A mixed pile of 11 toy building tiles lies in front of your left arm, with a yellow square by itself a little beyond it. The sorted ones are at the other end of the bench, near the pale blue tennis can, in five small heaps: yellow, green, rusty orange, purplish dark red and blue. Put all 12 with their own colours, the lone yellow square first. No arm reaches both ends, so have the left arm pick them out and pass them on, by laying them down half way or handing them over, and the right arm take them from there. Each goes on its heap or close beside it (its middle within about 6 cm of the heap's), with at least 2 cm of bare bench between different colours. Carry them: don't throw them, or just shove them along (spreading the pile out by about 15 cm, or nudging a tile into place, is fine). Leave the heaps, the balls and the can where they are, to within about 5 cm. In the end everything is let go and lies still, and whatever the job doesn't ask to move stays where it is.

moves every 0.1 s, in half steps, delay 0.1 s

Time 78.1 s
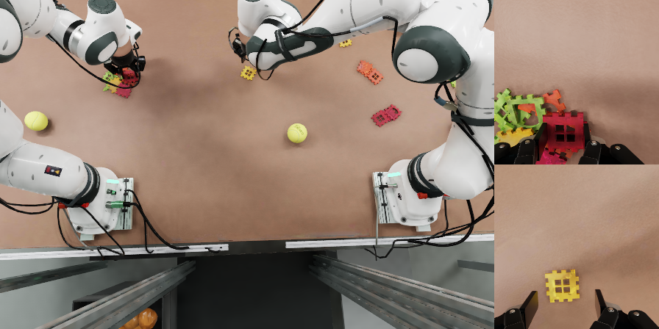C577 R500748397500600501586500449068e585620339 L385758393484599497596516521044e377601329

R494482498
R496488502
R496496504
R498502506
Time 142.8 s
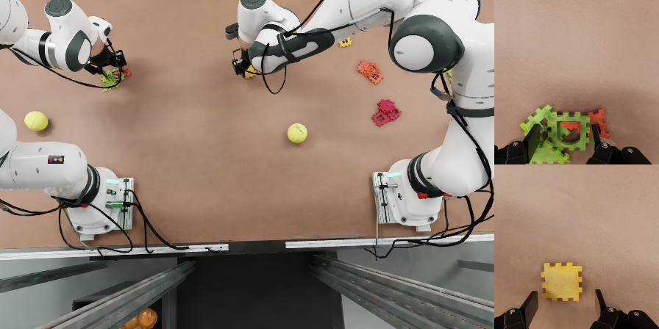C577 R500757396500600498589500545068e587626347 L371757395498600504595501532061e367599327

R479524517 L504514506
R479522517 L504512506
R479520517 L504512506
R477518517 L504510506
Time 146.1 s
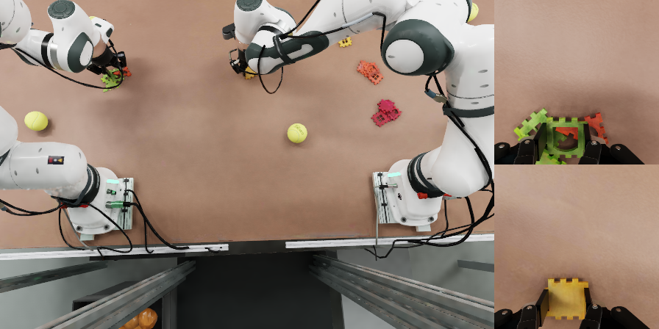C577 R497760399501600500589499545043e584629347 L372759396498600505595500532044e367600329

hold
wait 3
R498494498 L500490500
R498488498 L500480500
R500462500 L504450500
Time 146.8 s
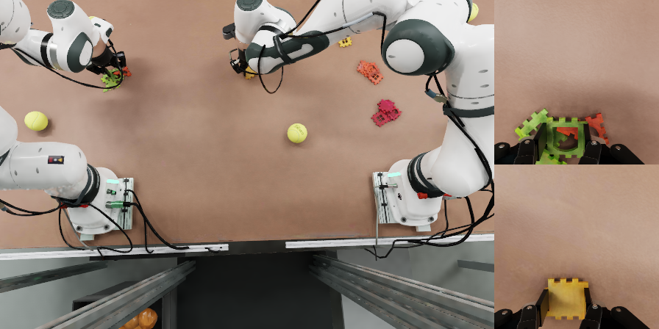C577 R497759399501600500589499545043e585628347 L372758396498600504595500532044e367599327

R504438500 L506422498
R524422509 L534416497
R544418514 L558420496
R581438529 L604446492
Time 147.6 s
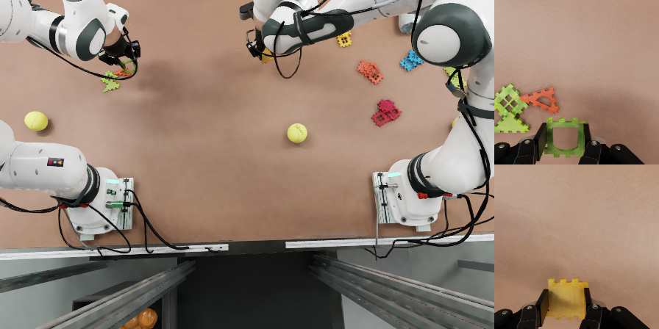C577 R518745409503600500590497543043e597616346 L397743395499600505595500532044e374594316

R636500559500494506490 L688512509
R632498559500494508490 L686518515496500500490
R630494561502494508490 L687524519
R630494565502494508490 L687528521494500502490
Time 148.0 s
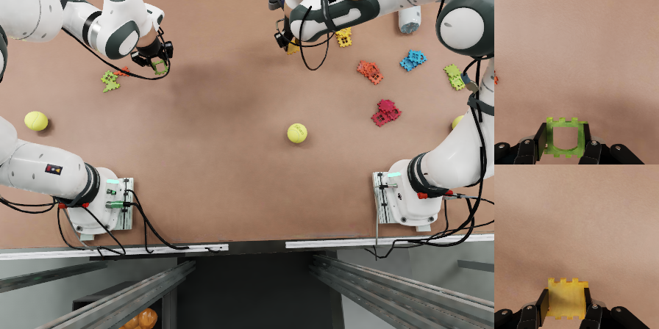C577 R541746418503600499590498544043e607612347 L425741394500600504595499532044e381596319

R632494567502494506490 L689530521
R632494569502496506490 L691532521
R630496571504496506490 L693532521496500502490
R627496573504496506490 L693532521
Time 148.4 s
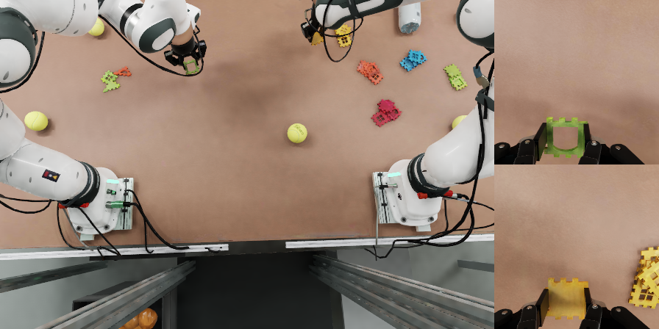C577 R563746428503600498590498544043e615610348 L452741394501600501595499532044e390602325

R627496573504494506490 L693532523
R614502568504494506490 L689538523
R600506564504494506490 L687544523
R566520550504496506490 L661564522
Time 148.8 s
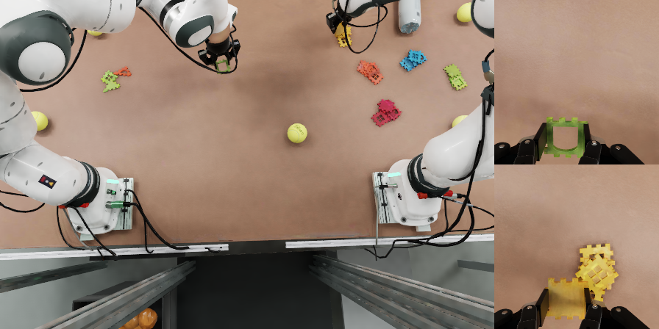C577 R582746435503600498589498545043e621609349 L476740394501600500595499532044e399609331

R537532539504496506490 L637582523
R507544530504496506490 L591598525
R491554524504494506490 L553606526
R485552523504494506490 L525598525504498504490
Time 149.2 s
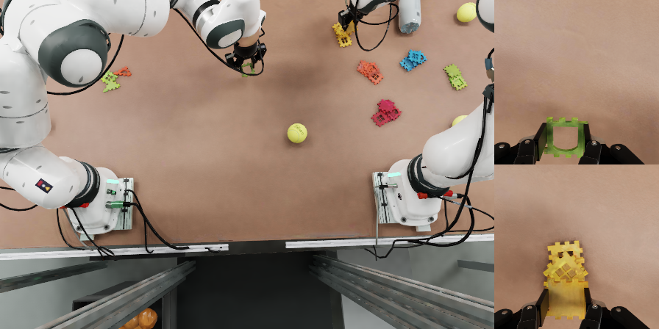C577 R591749438502600498590499545043e625611351 L496748394502600498595499531044e410620336

R487546524504494506490 L511584522504498504490
R489534526504494504490 L509562520506498502490
R489522528506494504490 L511548518508500502490
R489514530506494502490 L511538514508500502490
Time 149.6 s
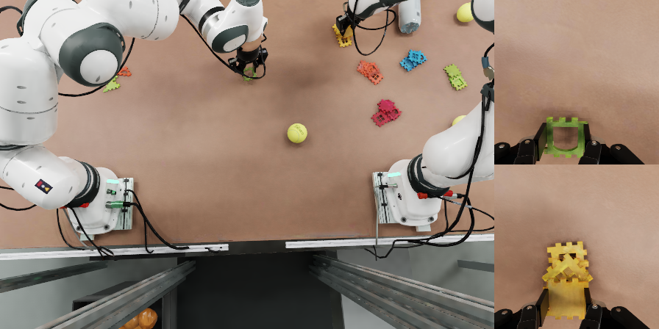C577 R590754438501600497589500545043e625613353 L496755395501600496595500533044e412626339

R491512530506494502490 L511532514508500502490
R491512528506494502490 L510532512508500502490
R491512528506494502490 L510534512508500502490
R491512526 L508534510508500502490
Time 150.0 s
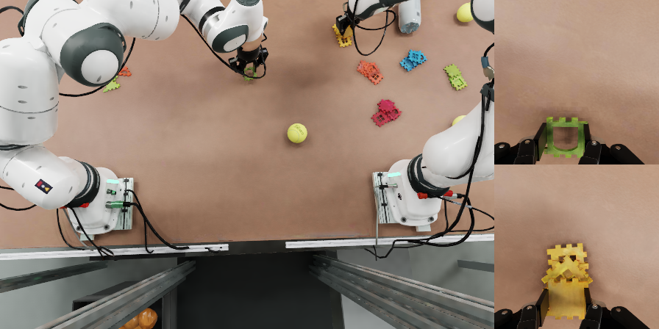C577 R590754438501600499589500545043e625613354 L497755396501600497595500533044e413626339

R491510520 L510532508506500502490
R491506514 L508524506
R494502508 L506512504
R498498504 L502502506
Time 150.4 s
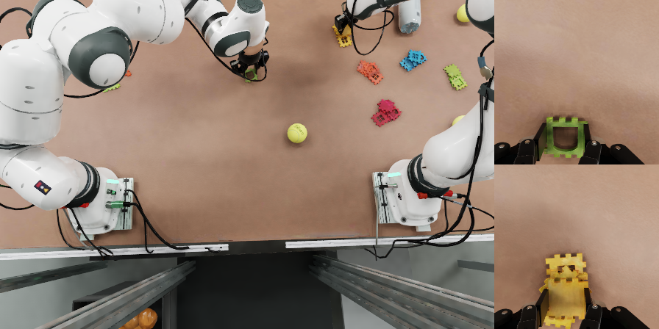C577 R589755441500600500588499547043e624615355 L498760396500600500595500532044e415629340

L498494504
R502496496 L496492502
R502498496 L496494498
R502498494 L494494496
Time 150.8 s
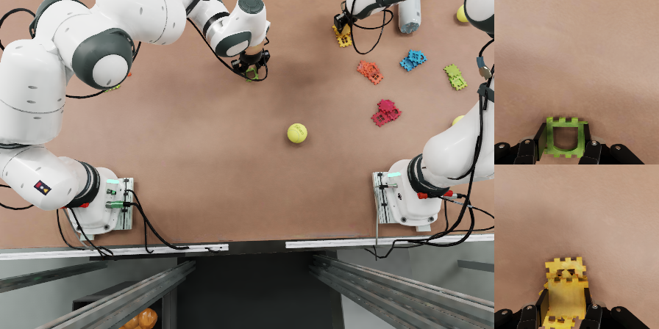C577 R589755442500600501588499547043e623615355 L498760397500600500595500533044e415630340

R502498494 L494496496
R502498494 L494496496
R502498494 L494496496
R502498494 L494496496
R502498494 L494496496
R502498494498500500525 L494494496500500500516
R502498494498500500525 L494496496500500500516
R502498494498500500525 L494496496500500500516
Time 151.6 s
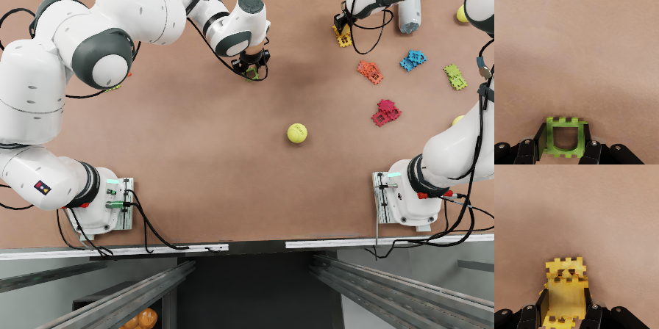C577 R589755442500600500588500547049e623615355 L498759397500600500595500533050e415629340

R502498496498500500519 L494498496498500502510
R502490496498500500507 L496490496
R502482498 L498484498
R498456498 L494450498500504500500
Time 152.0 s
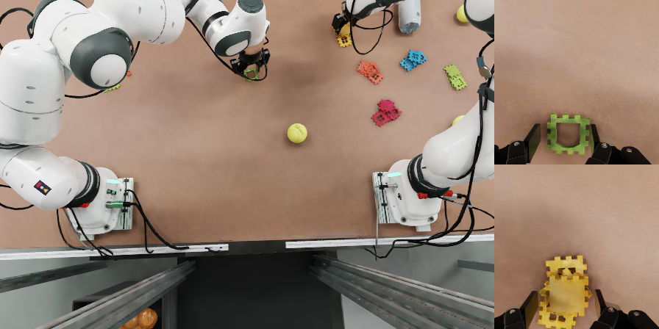C577 R589755441500600500588500547068e623614355 L498758397500600500595500533060e414628339

R496432498 L488422498500508500500
R474426487 L456410496498526500500
R453430474502502500500 L422412495498546500500
R416454455 L374440495496566500500
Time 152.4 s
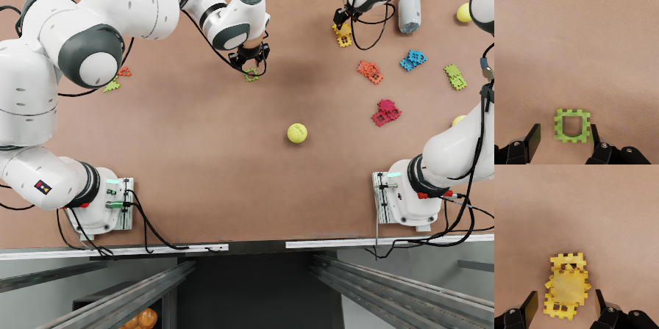C577 R588748441500600499588500547068e623612352 L496749398499600501596500527060e411623338

R390476436500506500500 L340468494496578500500
R365492423500510498500 L318490493498584500500
R353498417500512498500 L314500491500586496500
R349498418500512498500 L316500489500588496500
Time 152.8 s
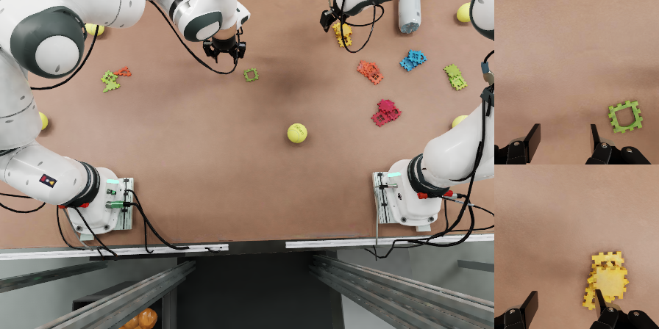C577 R569744432499600499589501546068e618609348 L469744399498600499599502485060e397611335

R353496423502514498500 L320496489500590496500
R357496427502514498500 L322492492502590496500
R358496429502516498500 L324488496502590496500
R356496433502516498500 L326488498502590496500
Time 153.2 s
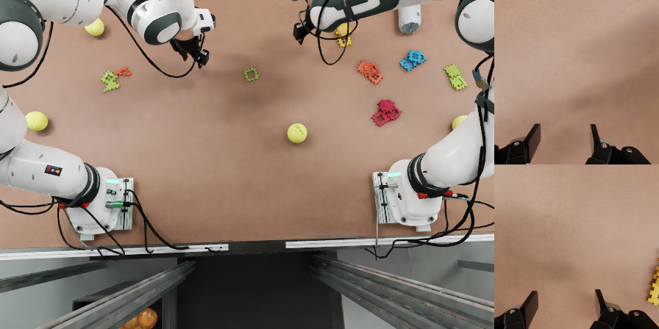C577 R546744418499600498591502542068e609609345 L440745398498600498582500443060e383603331

R352496437504516496500 L326488500502588496500
R346500440504514496500 L328488504504588494500
R342508444504512496500 L330488504504588494500
R344520450504510496500 L334494506502586494500
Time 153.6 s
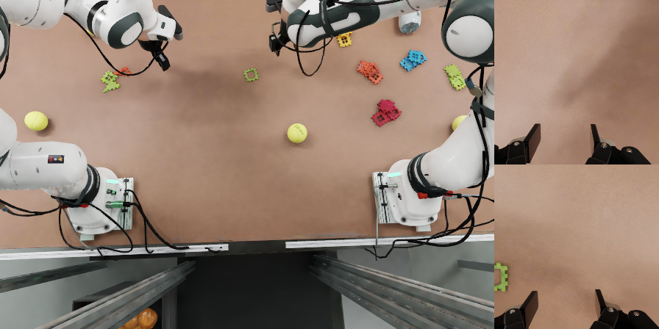C577 R525742405499600498593502537068e601610342 L410745398497600499548500413060e373598325

R348528454502510496500 L338498506502586494500
R367532467502510498500 L360502509502580492500
R385532478504508498500 L382504510502574492500
R420528495504506498500 L427500513504554492500
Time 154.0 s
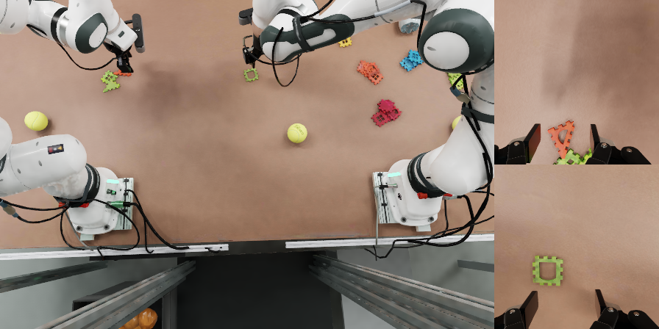C577 R505744395499600497594502534068e593615341 L384747397497600498508498400060e366596321

R448522506506506496500 L465496515504536494500
R471514517506506496500 L497492518506520494500
R483510521506506496500 L513488518506510494500
R487508522506504496500 L515488521506506494500
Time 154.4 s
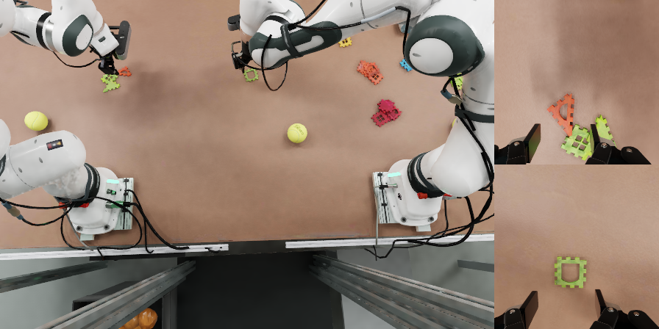C577 R500746394499600497594502534068e589618342 L378748396498600498494498400060e363596321

R489508520506504496500 L511488520504504496500
R489510518506504496500 L507488520504502496500
R489510518506504496500 L507488520504502496500
R489510514504504498500 L507488518504500496500
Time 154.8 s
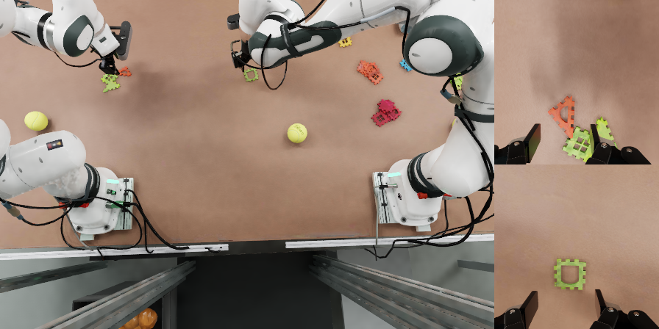C577 R500746395499600499594501533068e589619342 L379747397498600499492499400060e363596321

R490508508 L505492516
R494504504 L504494512
L502498508
L502500504
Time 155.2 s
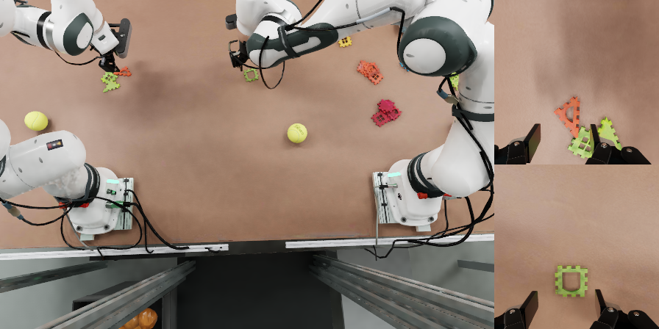C577 R498747396500600500595500532068e588621343 L379746399500600501492501400060e364596320

R502496500
R504496498
R504498498
R504498498
R504498498
R504498498 L502504500
R504498498 L502504500
R504498498 L502504500
R504498498
R508506496500502498500 L500512500498498500494
R514516497 L500522500498496500494
